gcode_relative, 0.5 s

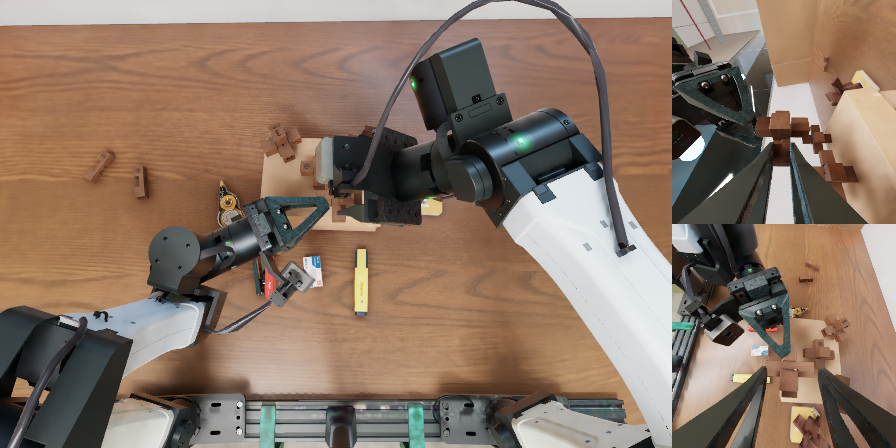R 307 -5 235, 7 68 -73, 99 2 12, 53. L 300 30 193, 41 -91 4, 11 0 -99, 17. Camera 145 4 705, 25 1 -97, 0 -100 -1

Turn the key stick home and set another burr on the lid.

T1 G91 G1 X-0.1 Y3.1 Z-2.6 A0.2 B0.0 C-0.2 S51.9
T2 G91 G1 X0.0 Y0.0 Z0.0 A0.0 B0.0 C0.0 S0.0
